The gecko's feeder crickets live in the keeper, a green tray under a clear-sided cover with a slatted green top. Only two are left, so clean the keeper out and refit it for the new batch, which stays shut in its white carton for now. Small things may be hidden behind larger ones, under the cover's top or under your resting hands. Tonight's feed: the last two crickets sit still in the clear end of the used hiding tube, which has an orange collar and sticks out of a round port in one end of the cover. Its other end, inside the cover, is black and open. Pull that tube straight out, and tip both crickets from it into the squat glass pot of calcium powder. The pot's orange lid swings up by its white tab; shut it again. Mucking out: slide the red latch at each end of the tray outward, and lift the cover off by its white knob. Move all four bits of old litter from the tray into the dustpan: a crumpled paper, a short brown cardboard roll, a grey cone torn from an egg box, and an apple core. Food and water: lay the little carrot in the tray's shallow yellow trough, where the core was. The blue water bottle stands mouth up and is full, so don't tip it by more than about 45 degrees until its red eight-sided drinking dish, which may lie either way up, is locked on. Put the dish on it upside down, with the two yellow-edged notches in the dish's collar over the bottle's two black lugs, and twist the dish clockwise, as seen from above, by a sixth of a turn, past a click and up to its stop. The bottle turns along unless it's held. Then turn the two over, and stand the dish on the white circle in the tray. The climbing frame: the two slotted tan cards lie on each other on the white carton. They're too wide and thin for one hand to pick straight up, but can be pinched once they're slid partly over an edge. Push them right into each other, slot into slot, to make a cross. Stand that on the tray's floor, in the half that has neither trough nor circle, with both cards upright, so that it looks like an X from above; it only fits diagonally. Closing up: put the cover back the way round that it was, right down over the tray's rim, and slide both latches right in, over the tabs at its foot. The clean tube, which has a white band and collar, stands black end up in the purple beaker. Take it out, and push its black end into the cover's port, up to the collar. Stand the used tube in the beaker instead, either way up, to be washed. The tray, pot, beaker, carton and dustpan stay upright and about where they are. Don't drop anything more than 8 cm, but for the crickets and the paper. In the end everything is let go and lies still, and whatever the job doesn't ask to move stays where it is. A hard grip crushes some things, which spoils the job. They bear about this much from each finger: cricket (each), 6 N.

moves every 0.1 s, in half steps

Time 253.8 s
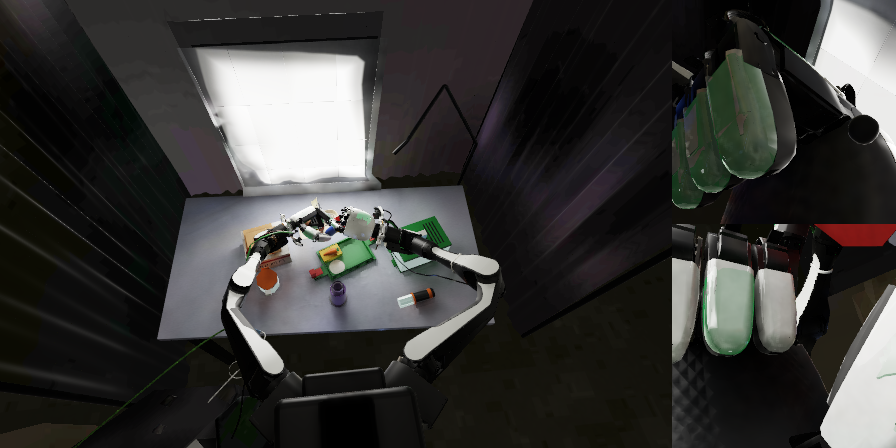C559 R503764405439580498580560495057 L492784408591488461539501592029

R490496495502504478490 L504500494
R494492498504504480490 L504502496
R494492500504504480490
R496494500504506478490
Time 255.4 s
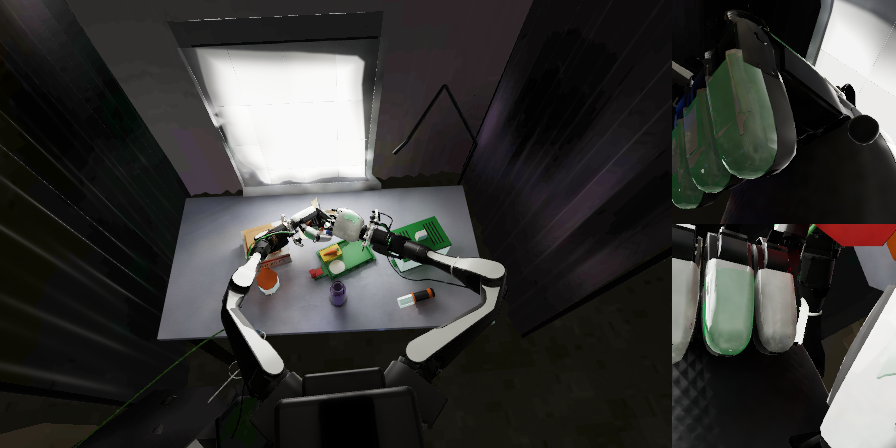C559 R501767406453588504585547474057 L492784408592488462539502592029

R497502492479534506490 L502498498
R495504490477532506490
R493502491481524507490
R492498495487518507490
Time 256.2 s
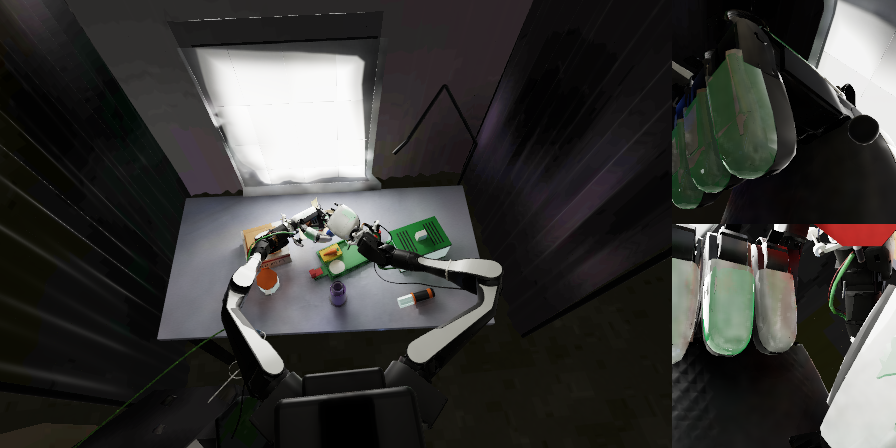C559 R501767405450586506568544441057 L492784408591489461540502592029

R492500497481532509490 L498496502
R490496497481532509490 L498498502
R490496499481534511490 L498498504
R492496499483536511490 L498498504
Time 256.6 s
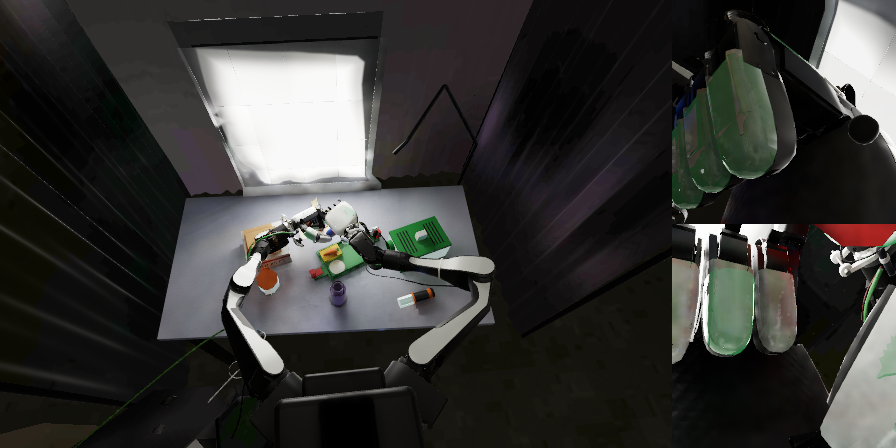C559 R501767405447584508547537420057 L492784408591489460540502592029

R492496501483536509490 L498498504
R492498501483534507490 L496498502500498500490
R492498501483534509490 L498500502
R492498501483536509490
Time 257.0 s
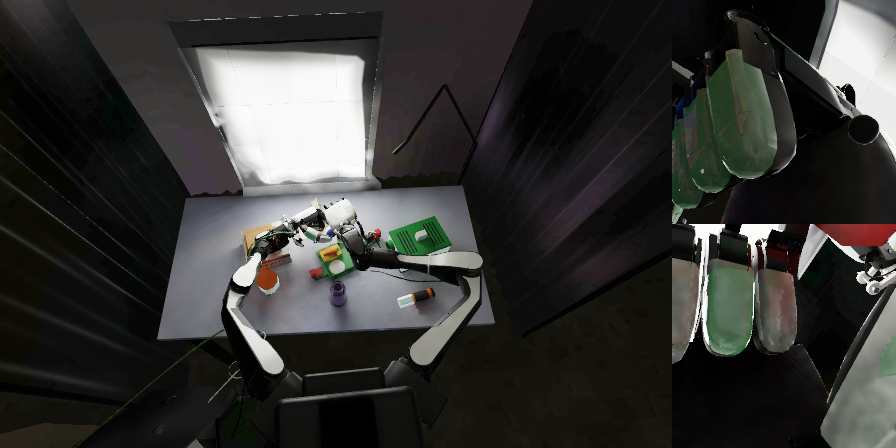C559 R501767405447584511527529408057 L493784407591489460540502592029

R496494500489524507490
R498492500496510504490 L498498504
R498494498 L498498504
R502494498500498502490 L498502504
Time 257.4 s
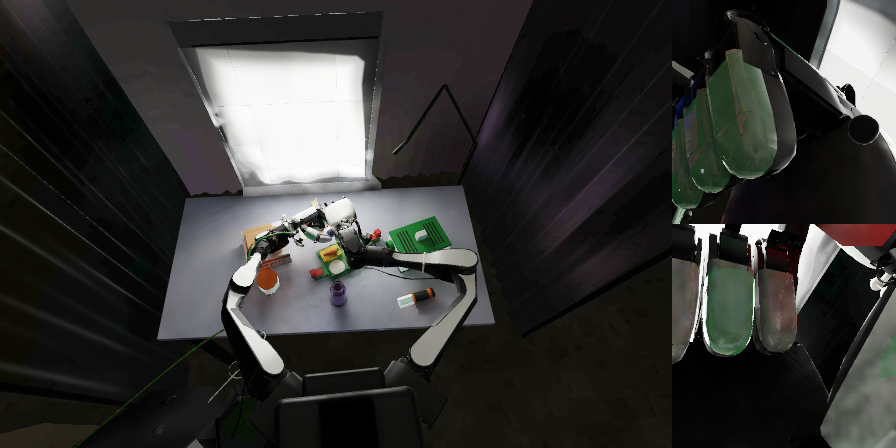C559 R501766405447584512521527406057 L493784407591488460540501592029

R502492498502492502490 L498502504
R504490500504490500490 L498504502
R506492500504494500490 L498504502
R502496498 L496506502
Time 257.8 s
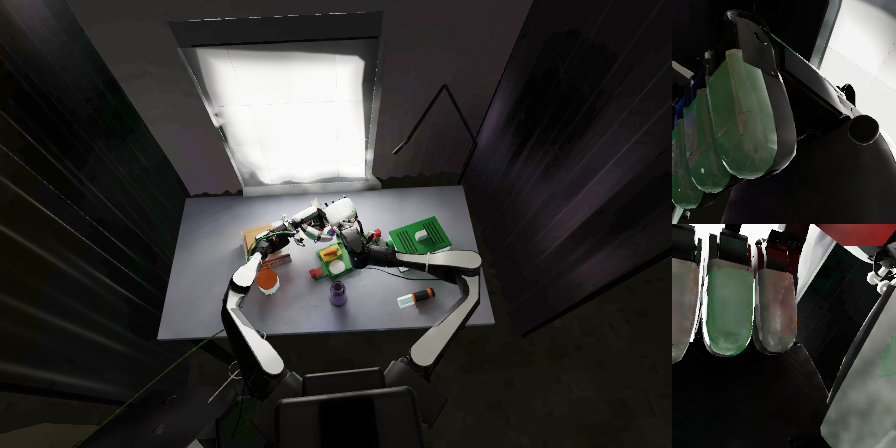C559 R501765405446583511524528407057 L493783407591487460540501592029

L496508502
L496508502
L496506502
L498504502
L498504502
L498504502
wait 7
R500502502498502500490
R498506502498504502490
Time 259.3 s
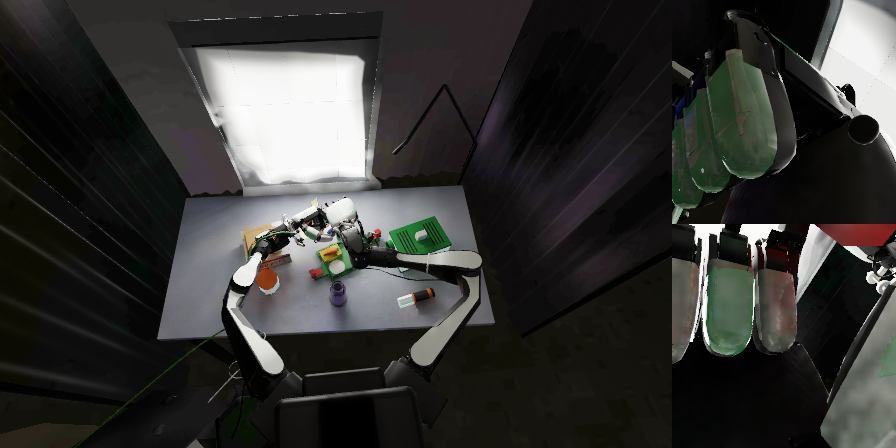C559 R501765405446583511524528407057 L493783407591487460541501591029

R496510502496508502490
R500506504494516502490
R498502502490524503490
R498498502494518504490
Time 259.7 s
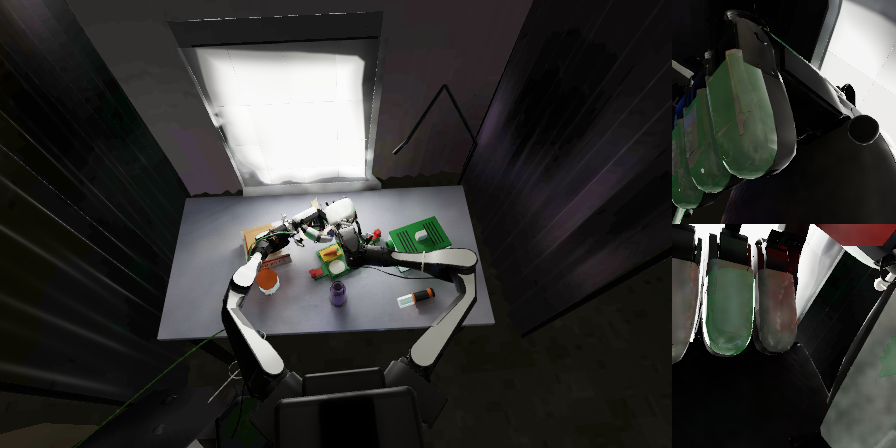C559 R501766405447584513516525405057 L493784407591488460541502591029

R498498502496510506490 L500496502
R498500502498504504490 L500496500
hold
hold
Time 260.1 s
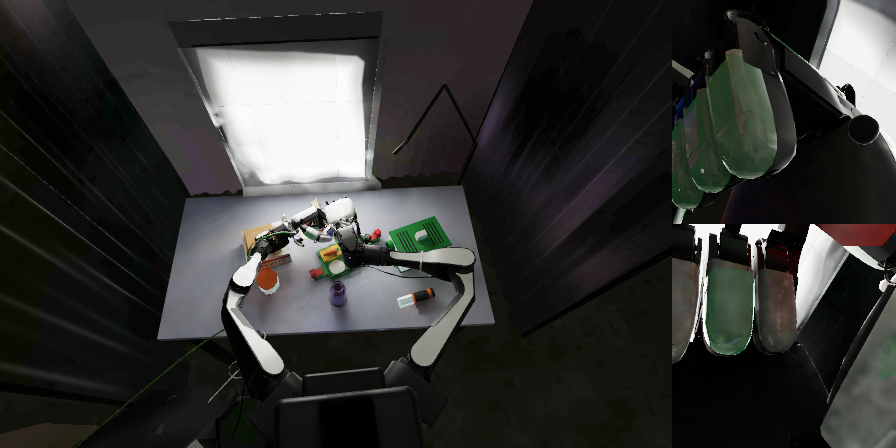C559 R501765405446583513514525404057 L493784407591488460540501592029

hold
hold
hold
hold
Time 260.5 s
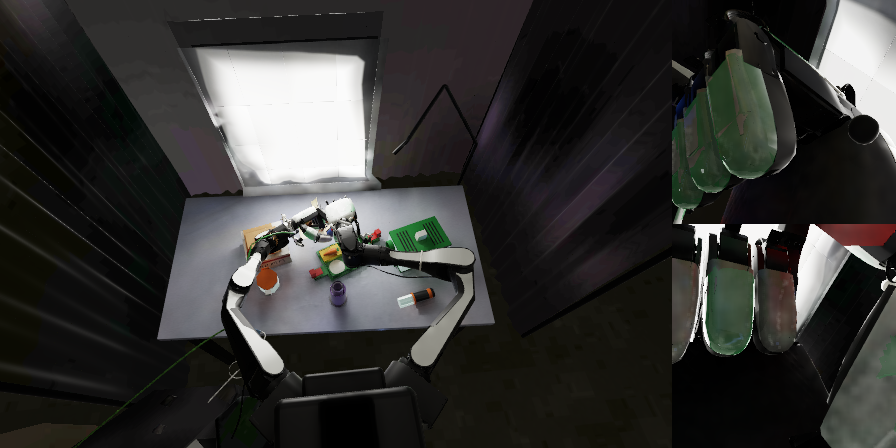C559 R500765405446583513513524404057 L493784407591488460540501592029

hold
hold
R502500500500500500523
R502500500500500500523
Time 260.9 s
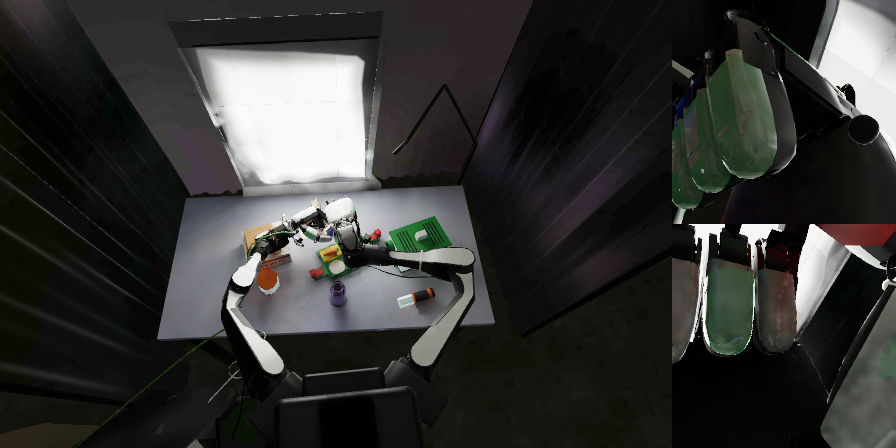C559 R500765405445582514512524404060 L493784408591488461539502592029

R506490498502496500520
R512480497504490498511 L502496496
R518474497506490500508 L504494496
R518474497506490500506 L504496498
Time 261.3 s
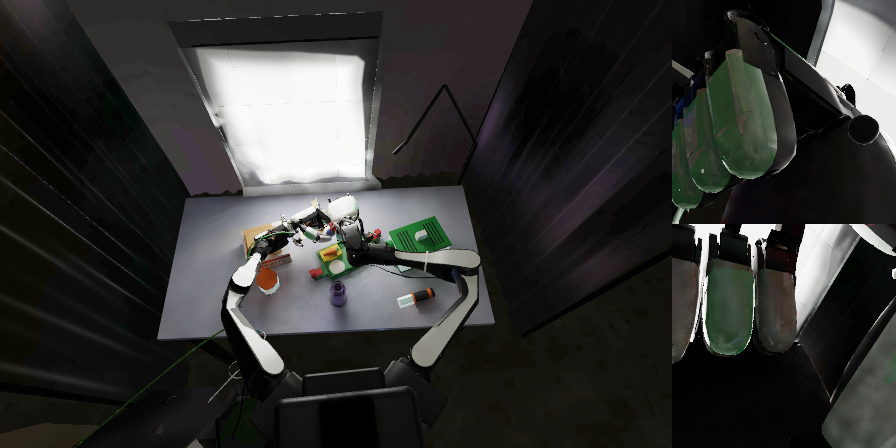C559 R502762405443581514514526405069 L492784408592488461539502592029

R516486501508486499505 L500486494495500492490
R512498503510480499505 L497476490491498485490
R512506503508478499500 L495472488489498481490
R514514501506482496500 L489476487489498483490
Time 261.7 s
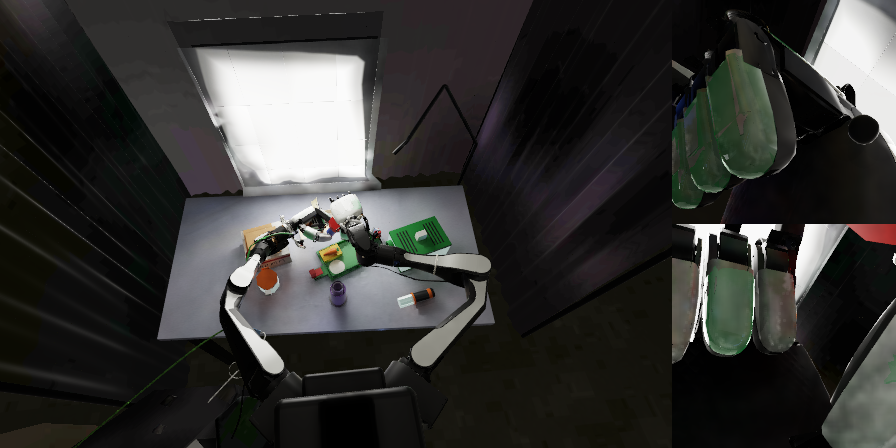C559 R504760407441579513524532408070 L492780407590477463538503592029

R516514503506480494500 L487476489489498483490
R514516505508476495500 L487476489487500481490
R514518505506476494500 L487474489487500481490
R516518505505480492500 L491480491491498485490
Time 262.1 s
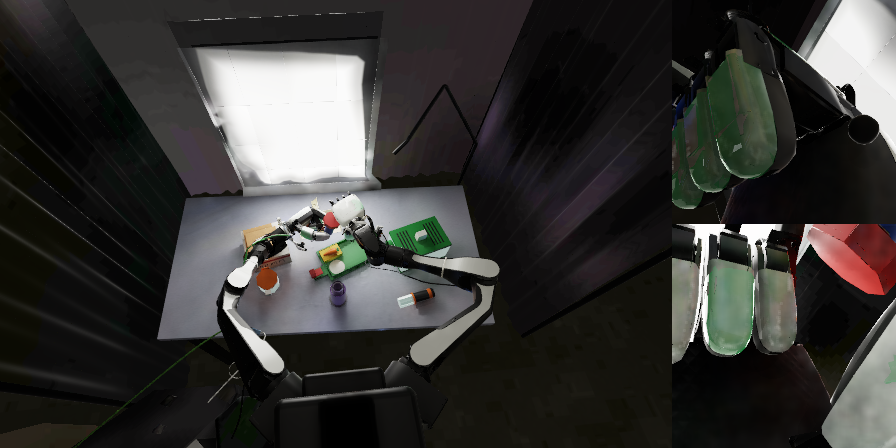C559 R505761407440579508536536414070 L491775405587463467538506592029

R514518503505480490500 L491480489489498485490
R514518505505476488500 L489476487487500481490
R514520503505474486500 L487474487486500479490
R514518503503482490500 L491484491491500487490
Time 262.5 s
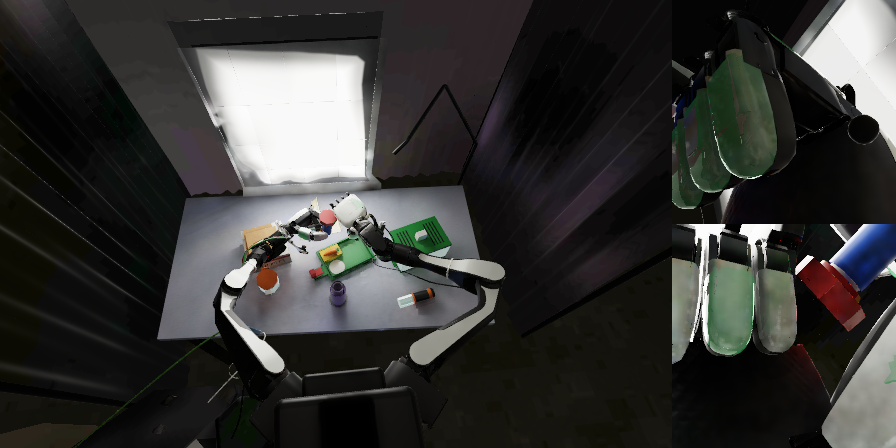C559 R506763408442581503548538421070 L489771403582451470538508592029

R514520503501480488500 L490480493489498485490
R512520503501474484500 L489476491488498479490
R514522505501472484500 L489474487486500477490
R512522503499472482500 L491474485486500477490
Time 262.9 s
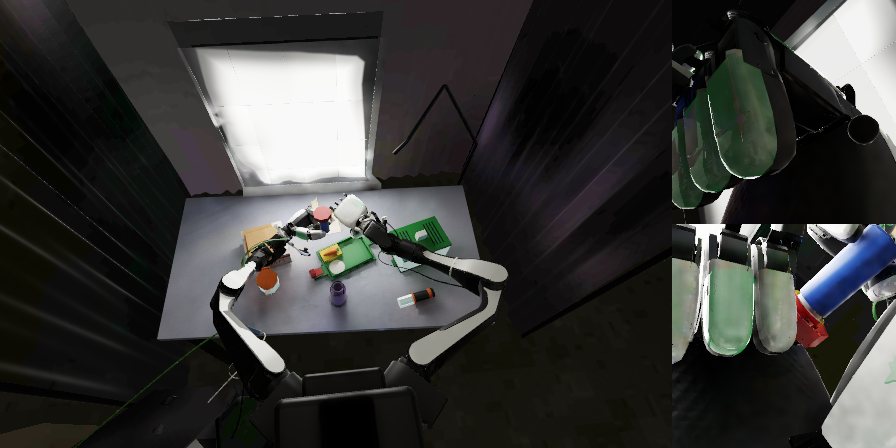C559 R507766409448585495563534430070 L488765402574437477538511592029

R515524507500472478500 L491476485484500477490
R510518505497476482500 L491478487486502479490
R513520507498476478500 L491478487486502477490
R511522507494474473500 L491476489484500473490
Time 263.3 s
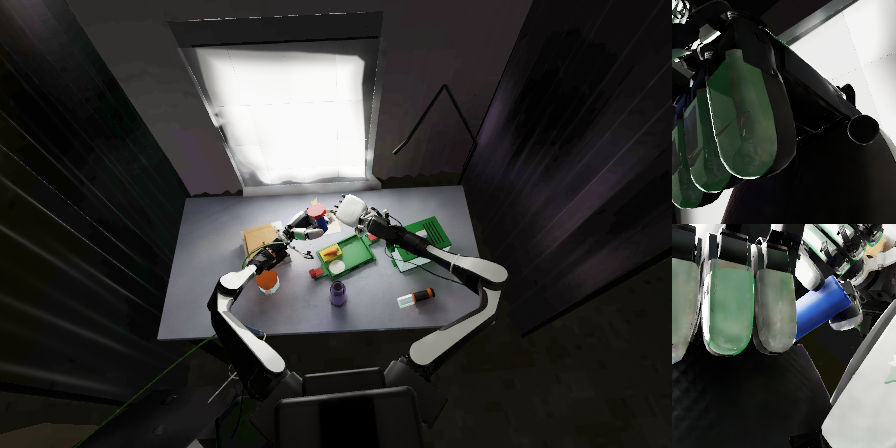C559 R510769411460591486576524440070 L486760400562423484540514590029

R508520505494476477500 L495482488486500479490
R508518507494478475500 L497484486486502479490
R510522505490478471500 L493478487482502473490
R506518504494482475500 L495484490488502479490
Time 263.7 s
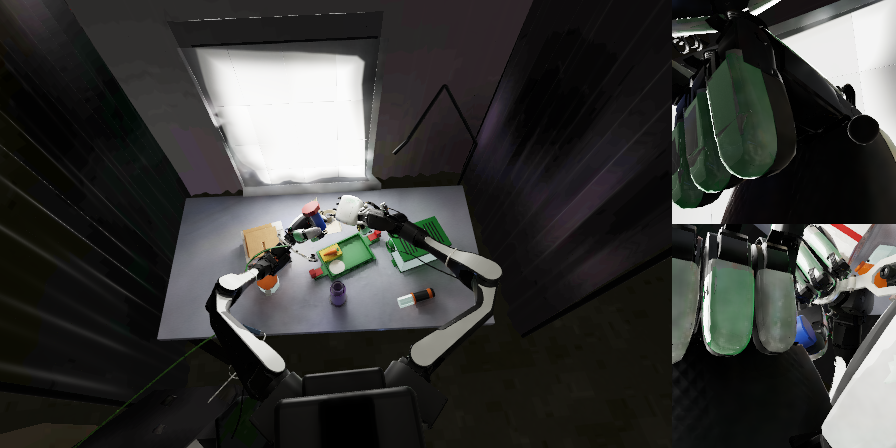C559 R512772412477594477586509449070 L485756399548412493543517589029

R506516504492482473500 L497484488488504479490
R508520505488482469500 L495480488482502473490
R510522507485482461500 L495478486479502466490
R507522509485484459500 L497478484479504466490
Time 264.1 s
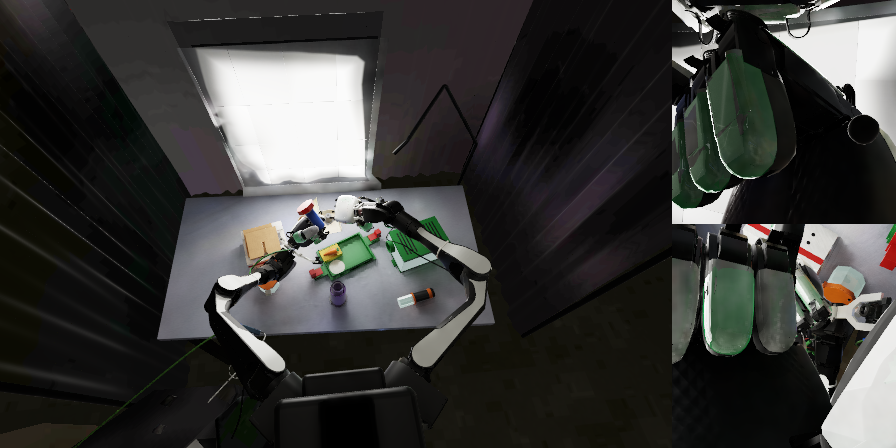C559 R515776414498595468589487457070 L483752398529404505547518586029

R504518506485488459500 L499482484481506466490
R500518506483490459500 L499482484481506464490
R500516506485494457500 L501484486479504464490
R500516504485498457500 L505486484479506464490
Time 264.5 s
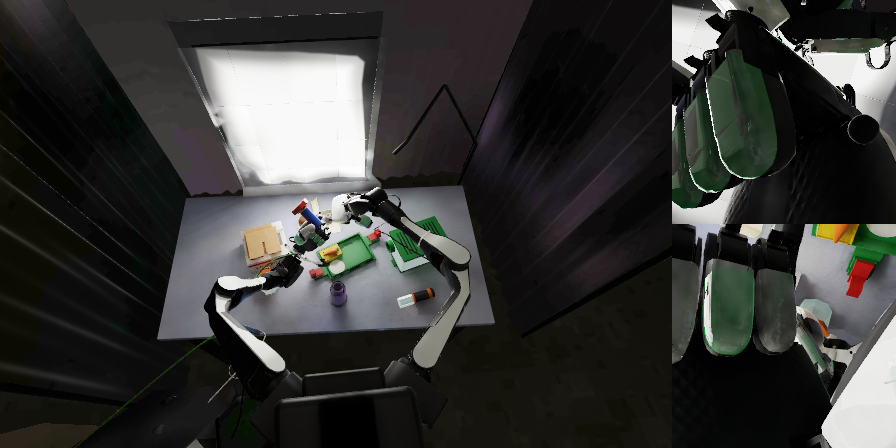C559 R517778416522588458583460461070 L481748397505402518553518583029

R498516502485502459500 L507486483479508464490
R498518502483504459500 L507484485481506464490
R498516500483508459500 L509486485481506466490
R496514498485514461500 L509486485481508464490
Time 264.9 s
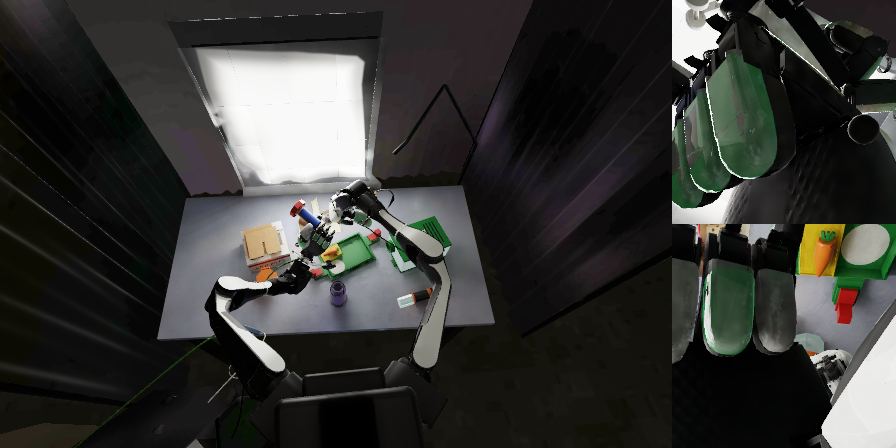C559 R519780417539576448568438460070 L480745396482407533559516579029

R492510493490508475500 L509488487481508464490
R490506493495500488500 L509488487481506464490
R496504494496496496500 L511490485481506464490
R502504494 L511490485481508464490
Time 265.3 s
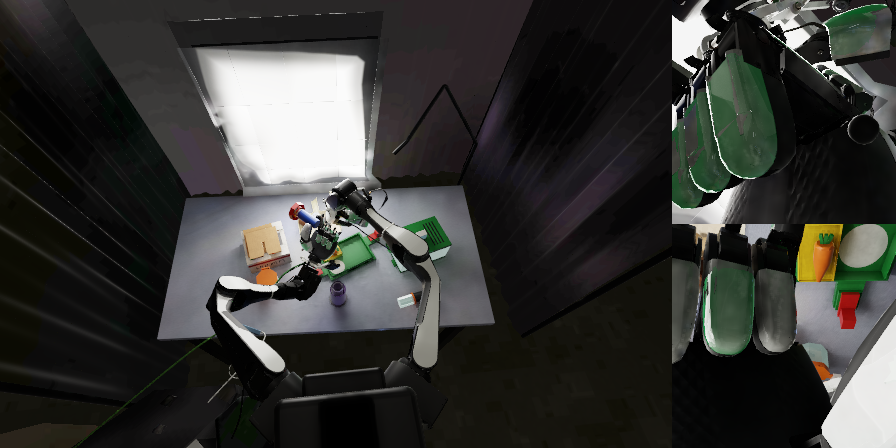C559 R516781417542572445563433460070 L479744395461420546564512576029

R508504497 L513492485483508465490
R508504497 L513494487483508465490
R506502496 L513496487481506464490
R504502498 L515496487481506466490
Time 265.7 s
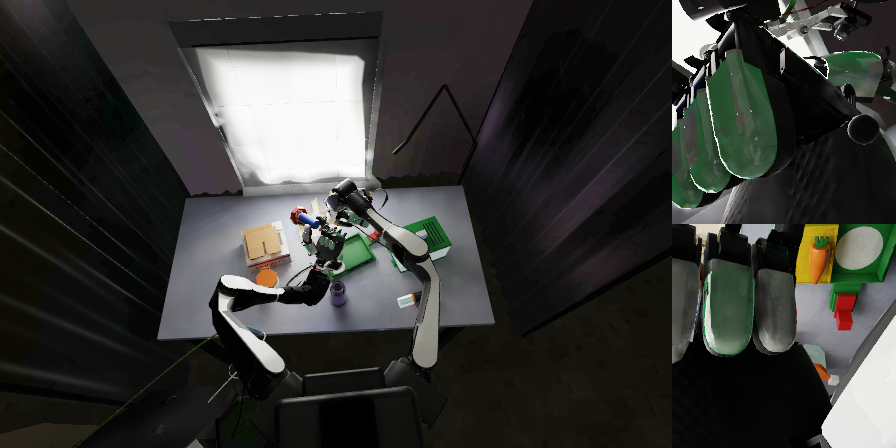C559 R517781417543571445562432461070 L479744394444440557568507573029

L517496487481508464490
L517498487483508465490
L517502487483506467490
L517504489481504466490
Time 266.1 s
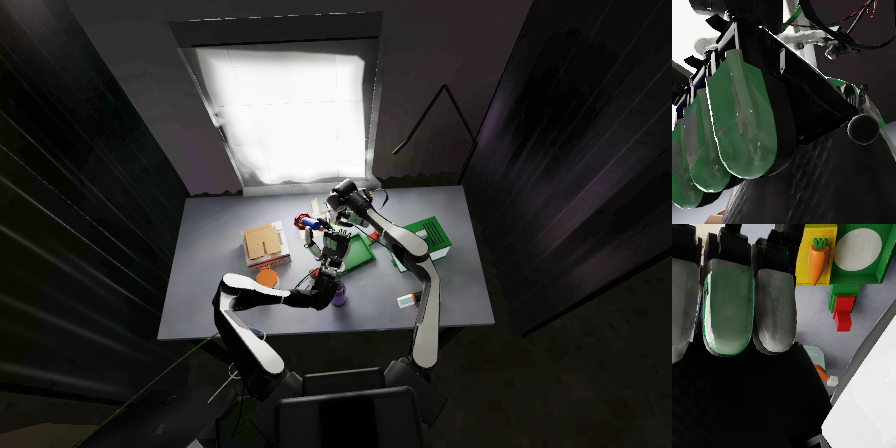C559 R517781417544571445562432461070 L480746393434464565570500571029

L519508489481504466490
L523508490481504464490
L525514490481504466490
L525516490482504469490
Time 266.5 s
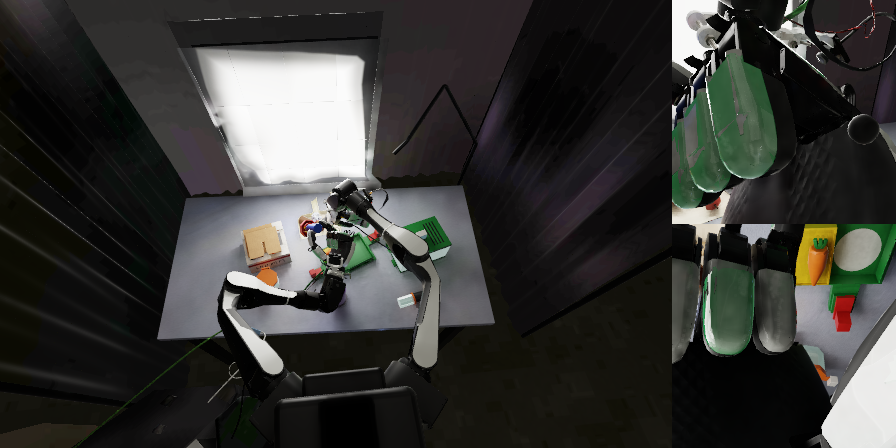C559 R517781417544571445562432461070 L482750392428491569569495572029

L521508492490504479490
L521510492491502483490
L519516493489500481490
L521522494485498481490
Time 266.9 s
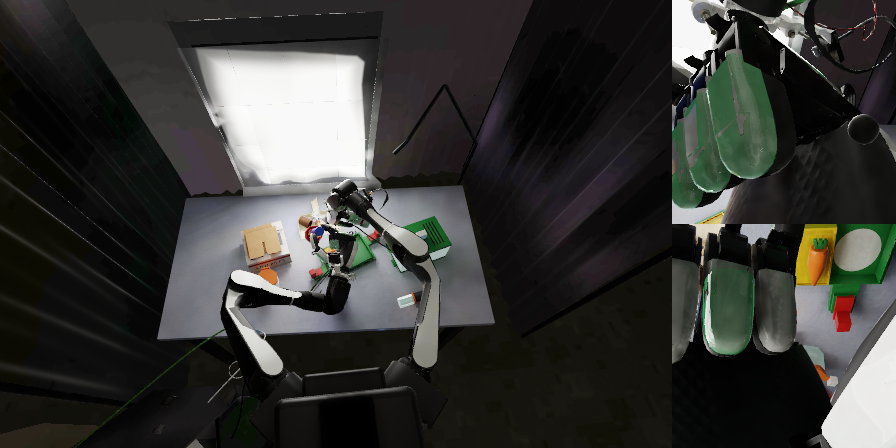C559 R517781417544571445562432461070 L483754392427505568568492573029

L525520494487500483490
L524520496489500483490
L522520496491498485490
L520522498491498485490
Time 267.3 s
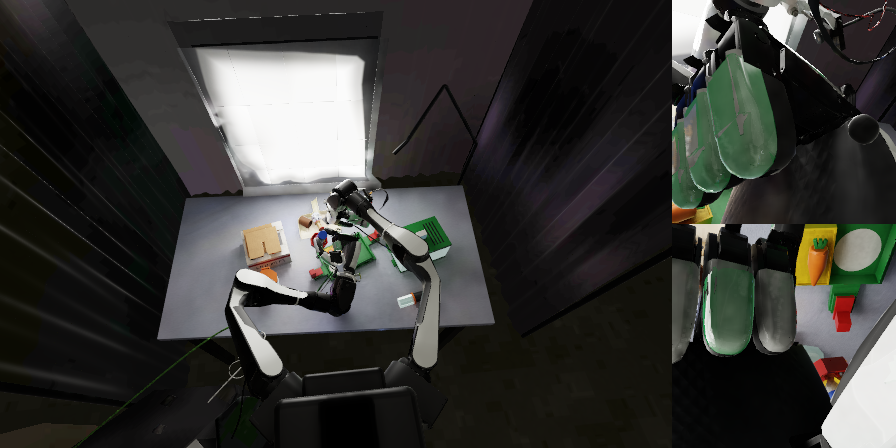C559 R517781417544571445562432461070 L486760391427523564564492576029

L516510499497500492490
L516510499496498494490
L514516499494496494490
L518522497493496491490
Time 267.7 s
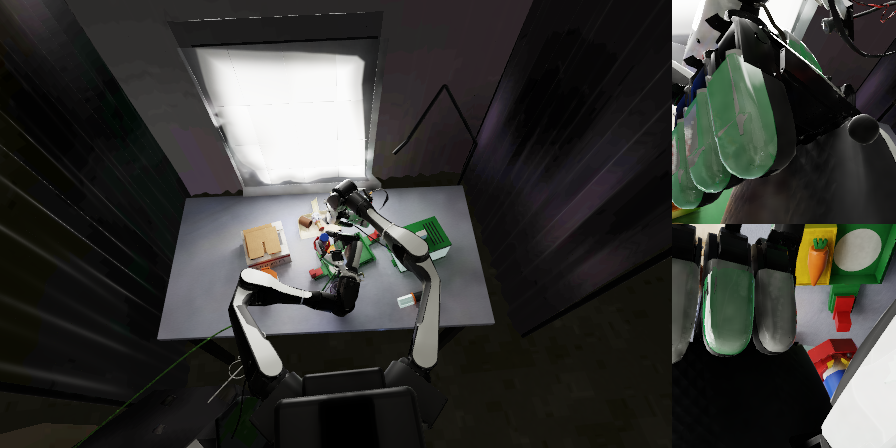C559 R517781417544571445562432461070 L487764391426530560561492579029

L520524498493496491490
L520522500493496489490
L518514499496498494490
L516512499498498496490
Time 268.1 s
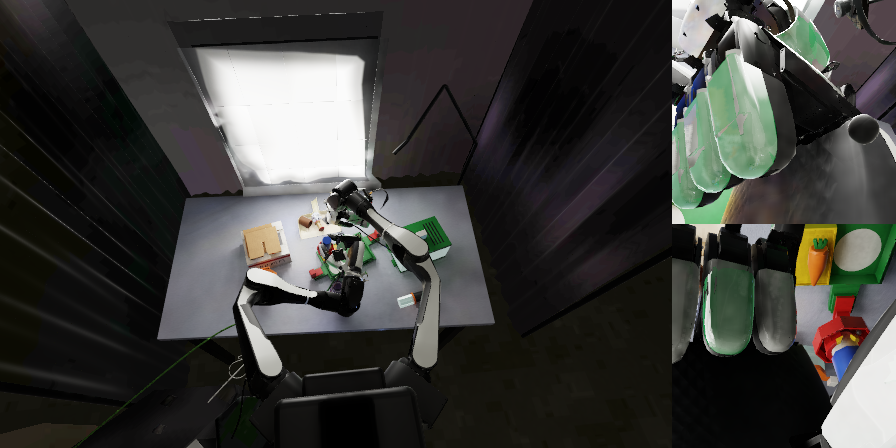C559 R517781417544571445562432461070 L489769390426538556558493581029

L516518499496496496490
L518524499494494494490
L520524500496494494490
L520522500496494494490
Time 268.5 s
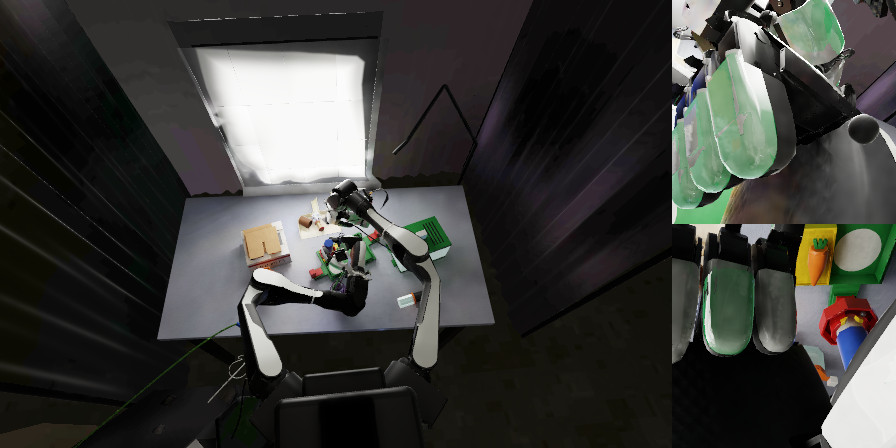C559 R517781417544571445562432461070 L490774390425544550553495584029

L520524500494494494490
L518516499
L518514499498496498490
L516518499498496498490
